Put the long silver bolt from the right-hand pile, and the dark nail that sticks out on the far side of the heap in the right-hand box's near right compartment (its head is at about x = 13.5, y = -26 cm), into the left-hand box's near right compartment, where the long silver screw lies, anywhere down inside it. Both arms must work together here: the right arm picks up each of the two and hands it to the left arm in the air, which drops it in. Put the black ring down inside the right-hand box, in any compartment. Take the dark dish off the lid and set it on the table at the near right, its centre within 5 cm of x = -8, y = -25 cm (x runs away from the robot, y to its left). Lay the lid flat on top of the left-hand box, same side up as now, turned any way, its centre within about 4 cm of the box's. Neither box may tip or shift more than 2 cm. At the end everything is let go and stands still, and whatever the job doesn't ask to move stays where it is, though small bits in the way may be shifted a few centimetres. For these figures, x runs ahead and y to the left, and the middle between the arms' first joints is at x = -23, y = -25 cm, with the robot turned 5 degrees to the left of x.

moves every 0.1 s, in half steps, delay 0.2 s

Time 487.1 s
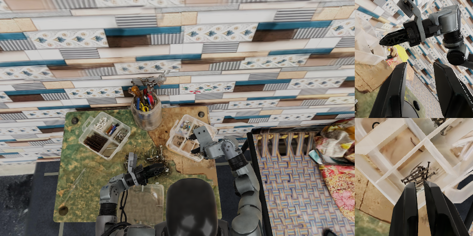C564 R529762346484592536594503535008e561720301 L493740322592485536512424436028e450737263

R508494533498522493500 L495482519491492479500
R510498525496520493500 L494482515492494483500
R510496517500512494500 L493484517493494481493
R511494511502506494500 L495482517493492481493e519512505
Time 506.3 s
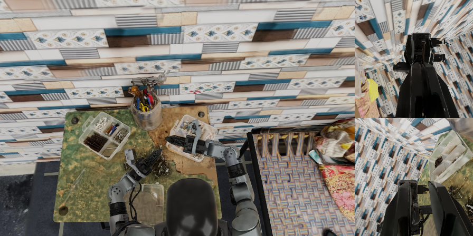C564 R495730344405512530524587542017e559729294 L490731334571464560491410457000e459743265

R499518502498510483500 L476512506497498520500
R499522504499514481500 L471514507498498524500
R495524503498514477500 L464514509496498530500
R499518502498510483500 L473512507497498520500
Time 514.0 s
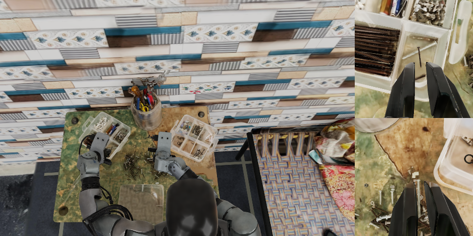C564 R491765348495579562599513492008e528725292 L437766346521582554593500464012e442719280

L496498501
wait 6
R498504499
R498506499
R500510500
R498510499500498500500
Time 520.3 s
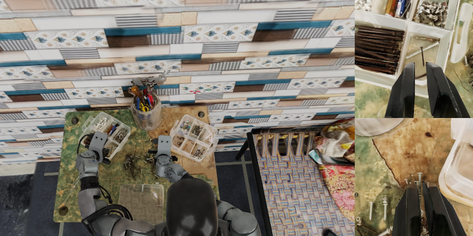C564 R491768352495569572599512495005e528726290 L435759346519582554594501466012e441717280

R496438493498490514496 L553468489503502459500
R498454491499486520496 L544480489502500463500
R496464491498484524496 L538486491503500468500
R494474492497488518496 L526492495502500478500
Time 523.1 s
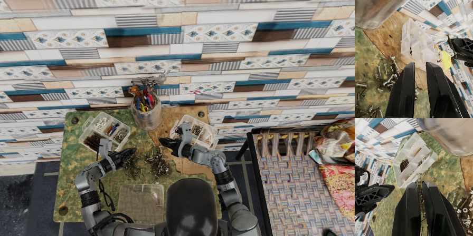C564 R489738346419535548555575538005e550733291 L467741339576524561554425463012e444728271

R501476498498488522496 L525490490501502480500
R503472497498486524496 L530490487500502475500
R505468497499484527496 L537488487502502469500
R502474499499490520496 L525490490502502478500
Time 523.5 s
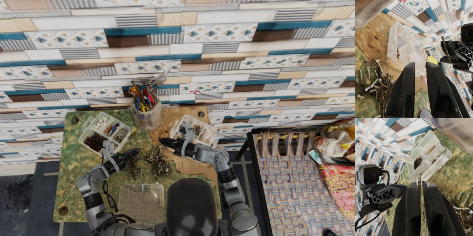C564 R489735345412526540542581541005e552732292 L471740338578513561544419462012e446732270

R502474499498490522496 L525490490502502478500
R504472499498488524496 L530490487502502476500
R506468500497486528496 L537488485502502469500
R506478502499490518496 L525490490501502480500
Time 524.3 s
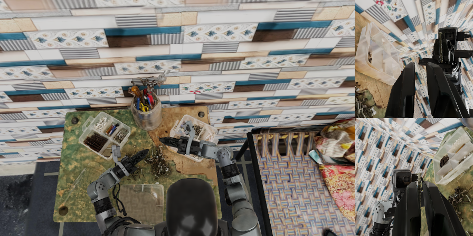C564 R489730343404507527519588544005e555730294 L479736336578490562521411460012e453739268

R505490505 L523490490504502478500
R505490505 L523492490503502480500
R505488505 L523492490501504480500
R505490505 L523492490501504482500
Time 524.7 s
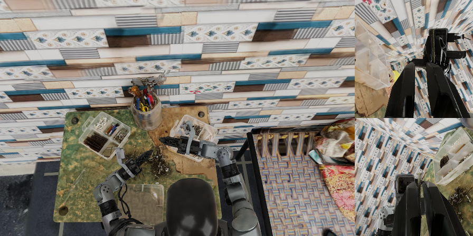C564 R489730343404507527519588544005e555730294 L483735335576480562510410459012e457741267

R505490505 L523492490500504484500
R505490505 L522494489502504486500
R505490505 L519494491501504488500
R505490505 L519496491501504488500
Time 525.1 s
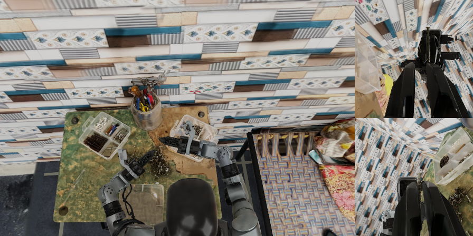C564 R489730343404507527519588544005e555730294 L485734334574472562501409458012e460743266

R505490505 L520496489501504488500
R503492503 L520496489501502488500
R501494502 L519494491501502488500
R501494502 L519494491501504488500
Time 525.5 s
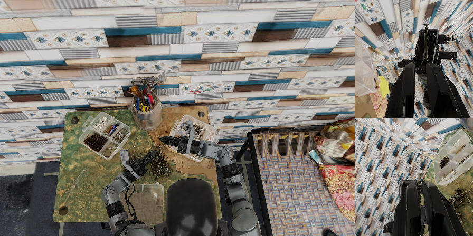C564 R489729343404506527518588544005e555730294 L487733334572469562498410457012e461744266

R501494502 L517494490501504490500
R501492502 L519494491501504488500
R501494502 L519494491501504488500
R501494502 L519496491501504488500
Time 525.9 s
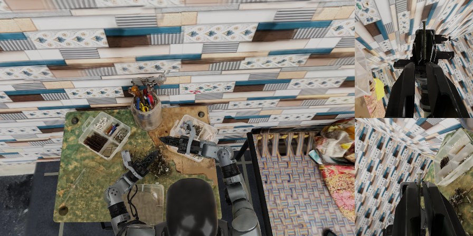C564 R489729343404506527518588544005e555730294 L488733334571465562494410456012e463745265

R502496501 L517496490501504488500
R502496501 L520496489499504487500
R502496501 L517496490499504489500
L515496492500504492500
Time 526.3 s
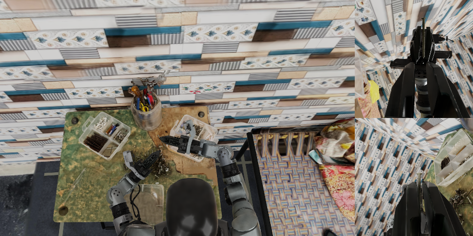C564 R489729344404506527518588544005e555730295 L489732333569461561490411456012e465745265

L512496493501504496500
L510498492
L510498492
L512498493
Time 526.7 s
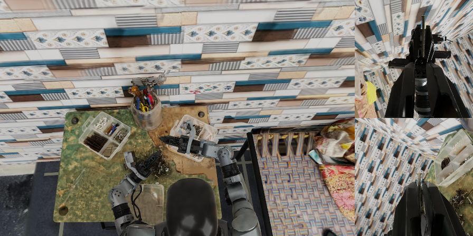C564 R489729344404506527518588544005e555730295 L490732333568460561488411456012e466746264

L512498493
L512498493
L512498493
L512498493
L512498493
L508500494
L508500494
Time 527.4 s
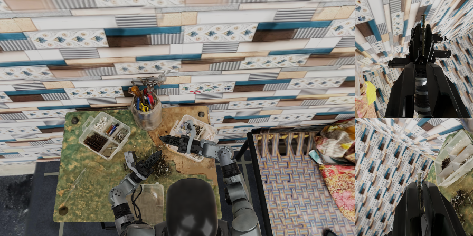C564 R489729344404505527517588544005e555730295 L490732333568460561488411456012e466746264

L508500494
L506500493
L506500493
L506498493
L507498496
L507498496
L505498495
L505498495
L507498496
L507498496
L505498495
L505498495
L507498496
L513492499
L519486505
L525480509
L524480511
L521482508
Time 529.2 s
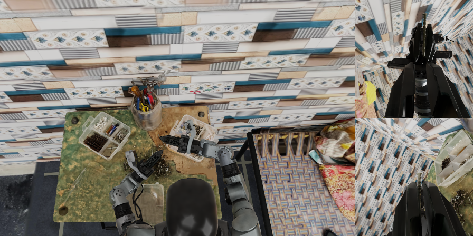C564 R489729344404505527517588544005e555730295 L492731334568460561488411456012e467746265

L519484505
L516486502
L514488502
L511490499
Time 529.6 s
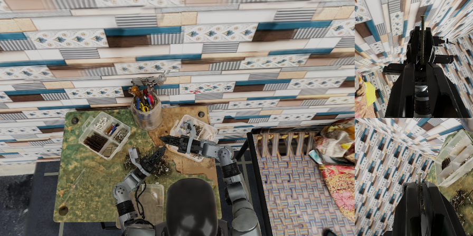C564 R489729344404505527517588544005e555730295 L494729336568460561488411456012e468746267

L511492499
L509494496
L509494496
L507494496501502496489
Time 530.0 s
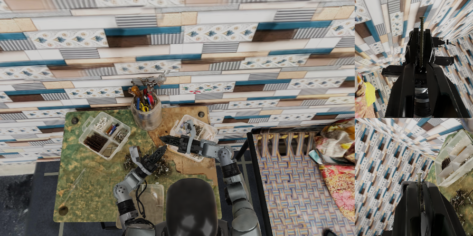C564 R489729344404505527517588544005e555730295 L495728337568460561488411456012e469746267

L507494496501502496489
L507494496
L507494496
L507494496
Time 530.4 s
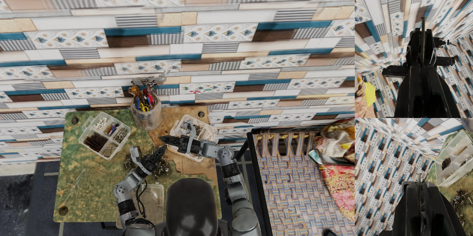C564 R489728344404505527517588544005e555730295 L495728337568461562488411457002e469746267

L507494496
L507494496
L507494496
L507494496
L505494495
L503494495
L503494497
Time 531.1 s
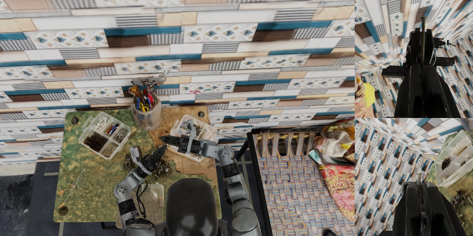C564 R489728344404505527517588544005e555730295 L495728337568460562487411457002e469746267

L503494497
L503494497
L503494497
L503494497
L503494497
L503496497
L503496497
R500502500500500500514 L503496497
R500502500500500500514 L501496496
R500502500500500500510
L500504500
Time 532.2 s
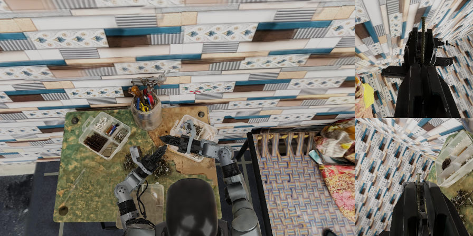C564 R489728344404505527517588544012e555730295 L495727336567459561486411456002e469746267

L499504502
L499506502
L499506502
R512498501 L496512493497500503500
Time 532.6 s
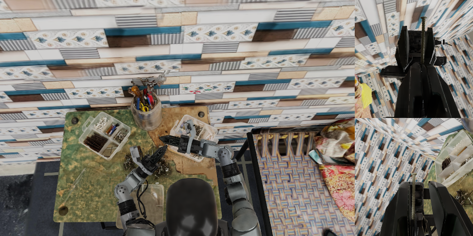C564 R489728344404505527517588544018e555730295 L495727336568458560485412455002e470746267

R523498500 L492518483496500507500
R531494500 L488524476497500510500
R533490501 L485520477500500508500
R530488496502500501500 L482522489496500514500
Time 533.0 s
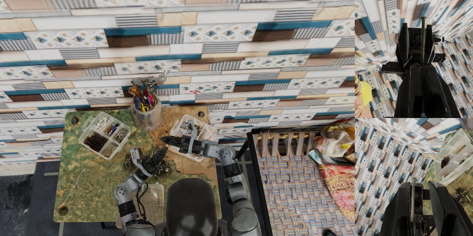C564 R491729344404506527518588544018e556730294 L495728334569458560485412456002e469746266

R531488494504502499500 L482520499493500517500
R533490492 L478520504493498519500
R533490492504502499500 L480520507493498519500
R533490492505502497500 L478518506495498519500
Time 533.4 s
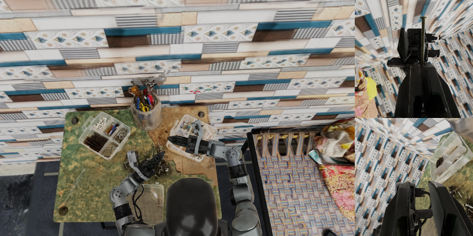C564 R497729344405508529520588544018e560730293 L493730331572462559489411456002e466746264

R531488494505502497500 L478518506493498519500
R531490494507502498500 L477520508493498519500
R533492492506502500500 L479518509493498517500
R533492492507504498500 L477518508493498517500
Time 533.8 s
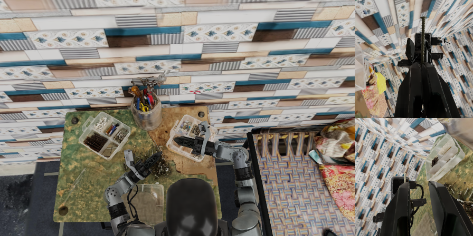C564 R503729343406510531524586545018e564730291 L490731332576471558498410457002e462744265

R533490492507504498500 L477518508493498517500
R533490492507504498500 L475518510493496517500
R535492493505502497500 L475518508493496517500
R531492494505502497500 L477518508493496517500
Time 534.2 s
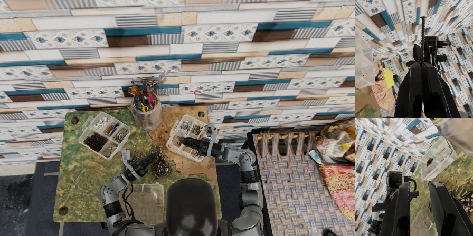C564 R509729342407512534528584547018e567731289 L488732332578477558504409458002e459743266

R529492491505502497500 L477516508495496517500
R531492492505504497500 L475518510495496517500
R533492492507504498500 L475518510493496517500
R535494493507504498500 L475518510493498517500
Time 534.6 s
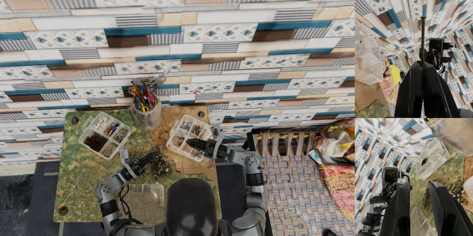C564 R515729341408514536532582548018e571730287 L486733333580484557511409459002e456741267

R535494493507502498500 L475518508493498517500
R537494493507504496500 L473518507493496519500
R533496494505504495500 L477516508493496517500
R519494497 L470518511494496521500
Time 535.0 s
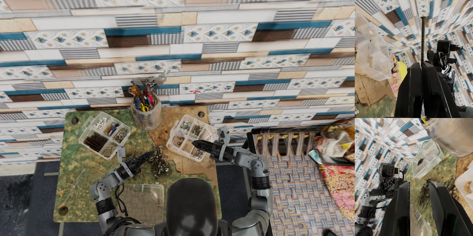C564 R520729340409515539534580550018e574730284 L484734333582491557517410460002e453739268

R509494498 L462520510495496528500
R504496499 L458522511494498531500
R504494499 L466518510494498523500
R504496499 L464520509492496523500
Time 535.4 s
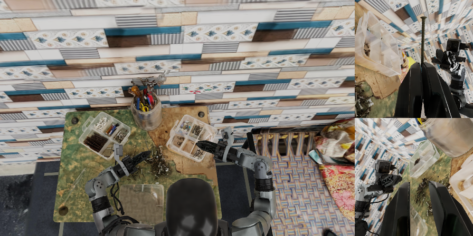C564 R522729339410516540536578551018e576730283 L480736334583501556527412462002e450736269

R504496499 L460520510493496527500
R504496499 L453520512494496531500e469462506
R504496499 L462518510494496523500
R504496499 L462518510496496524500
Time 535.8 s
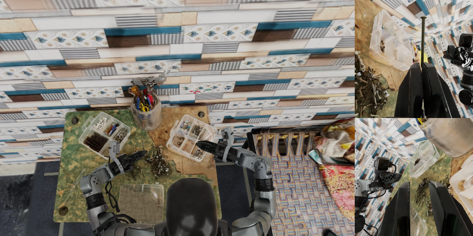C564 R522729339410516540536578551018e576730283 L476738335583514554538415463002e446732271

R504496499 L461512512497496526500
R504496499 L451516514496496532500
R504498499 L460514510496494524500
R502498499 L458516511495494526500
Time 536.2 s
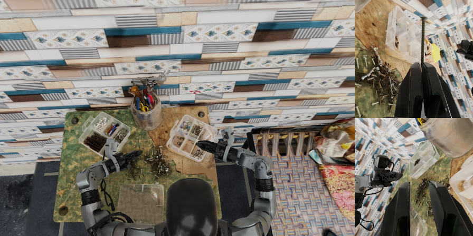C564 R522729339410516540536578551018e576730283 L472740336581526552549420464002e443727272

R502496499 L456516511497494528500
R502498499 L447516513496496532500
R502498499 L456512511498494524500
R502496499 L456512511497494526500
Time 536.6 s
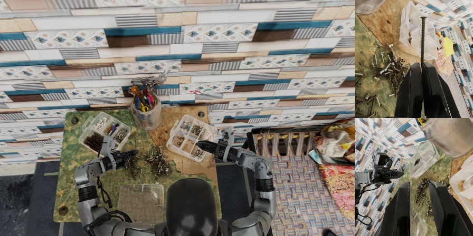C564 R523729339410516540536578551018e576730283 L468742337578538550558426465002e441723274

R502496501 L454514510497494528500
R502496501 L444512514497496534500
R502496499 L454512510497494526500
R502498499 L452512510497494526500
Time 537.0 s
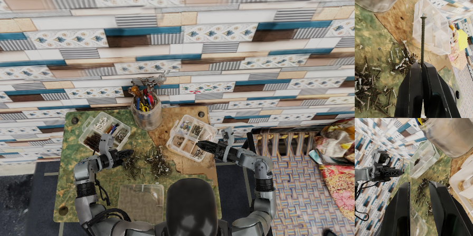C564 R523729339410516540537578551018e576730283 L463744338572551548568435466002e440719276

R502496499 L450512509499494529500
R502496501 L443510514499494535500
R504496501 L452508510499494527500
R504496501 L450508509497494526500
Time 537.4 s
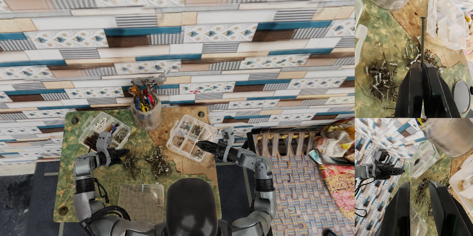C564 R523729339410516540537578551018e576730283 L460746339566560546575443466002e440716278

R502496501 L447510511499494529500
R502496501 L441510511499496535500
R504498501 L450508507499494527500
R502498501 L448506509499494529500
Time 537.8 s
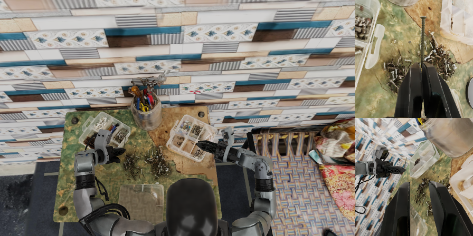C564 R523729339410516540536578551018e576730283 L455748340557570543582454465002e440713280

R502498501 L445506510498494531500
R504498501 L439506511499496535500
R504498501 L447506506499494527500
R504498501 L447506506499494527500
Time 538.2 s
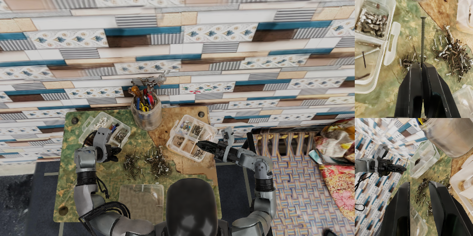C564 R522729339410516540536578551018e576730283 L451750341549577541586464465002e440711282

R504498501 L444504510500494529500
L441504511499496535500
L450504507499494527500
L452506508499494527500
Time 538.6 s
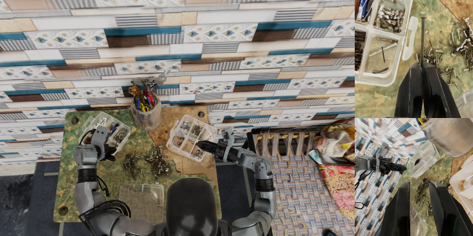C564 R523729339410516540536578551018e576730283 L445752342537585539591477464002e441710284

L450510507499496527500
L447510511500496529500
L448510509500496529500
L457510507502496523500
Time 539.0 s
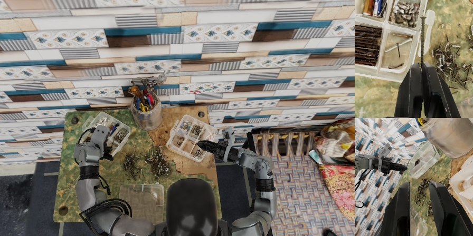C564 R523728339410516540536578551018e576730283 L442754342528589537592486464002e442709286

L463510507502494517500
L469510506503494513500
L468514504503494511500
L470510504503494511500
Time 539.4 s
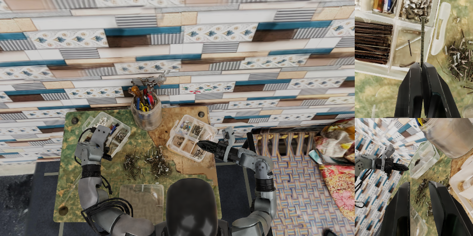C564 R523728339410516540536578551018e576730283 L439758343521591535592494462002e443710287

L470510502503494511500
L470506502503494511500
L470504502504494509500
L474502505502494507500
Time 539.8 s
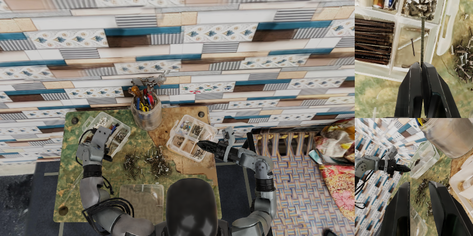C564 R523728339410516540536578551018e576730283 L438761343518592535593496462002e443711287

L474504503502494507500
L474502503502494509500
L476500504504494507500
L475504501502494507500
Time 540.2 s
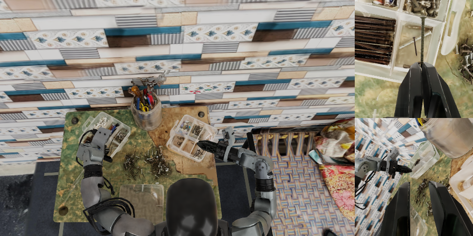C564 R523728339410516540536578551018e576730283 L437763343518592535593497462002e444712287

L475504501502494507500
L477502502502494507500
L475502501502494507500
L475504501502494507500
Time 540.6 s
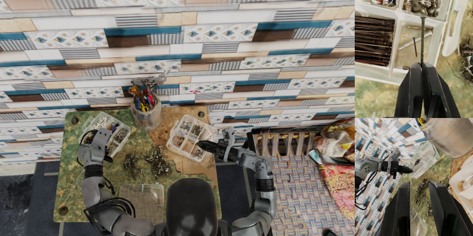C564 R523729339410516540536578551018e576730283 L437764343518592535593497462002e444713288

L475504501502494507500
L475502500502494507500
L475500500502494507500
L475500501502494507500
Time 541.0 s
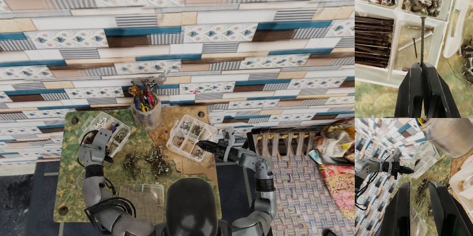C564 R523729339410516540536578551018e576730283 L437766343518592535593497462002e445714288

L477498502504494507514
L477496502504494507512
L479494503502494507507
L479494501501494504500
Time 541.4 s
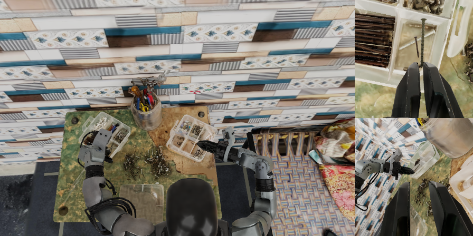C564 R523729339410516540536578551018e576730283 L437766344516592536593498463012e445714288

L478494498501494504500
L480494499503496505500
L479494501502496507500
L479496501500494506500
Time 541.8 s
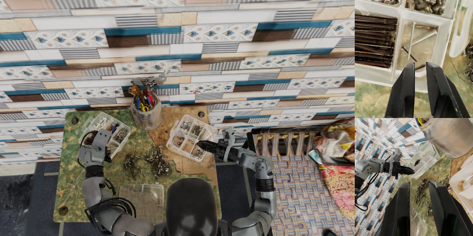C564 R523729339410516540536578551018e576730283 L437766344517592536593498463012e445714288

L477496500500494506500
L477496500501494504500
L479494501503494505500
L479494501502494507500
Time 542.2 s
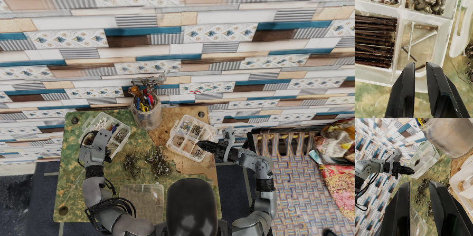C564 R523729339410516540536578551018e576730283 L437766344517592536593498463012e445714288

L479494501502496507500
L479494501500496506500
L478494498501494504500
L478494498501494504500
